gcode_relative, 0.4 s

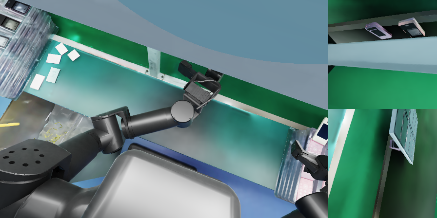R 356 -406 262, 77 21 -60, 26 -96 0, 107. L 573 -88 182, 90 -34 -27, 29 1 96, 17. Camera 162 23 850, 20 8 -98, 36 -93 0

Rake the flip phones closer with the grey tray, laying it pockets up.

T2 G91 G1 X-0.6 Y-0.2 Z-1.9 A-0.1 B3.0 C-0.1 S0.0
